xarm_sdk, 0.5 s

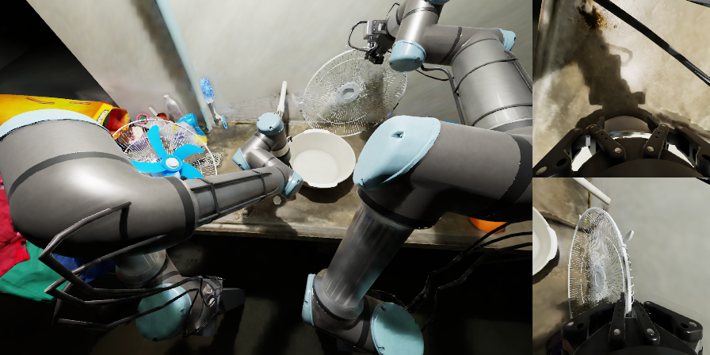R 862 -324 392, 64 4 -77, 77 0 64, 9. L 522 -32 84, 10 -23 -97, 90 43 -1, 87. Camera 71 -1 772, 51 8 -86, 7 -100 -5
right.set_servo_cartesian([861.8, -324.5, 392.0, 140.2, -1.7, 91.6])
right.set_gripper_position(91)
left.set_servo_cartesian([521.5, -32.3, 84.5, -179.7, 14.4, 115.3])
left.set_gripper_position(846)

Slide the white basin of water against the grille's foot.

right.set_gripper_position(4)
left.set_servo_cartesian([523.2, -74.2, 86.3, -180.0, 15.0, 122.2])
left.set_gripper_position(848)
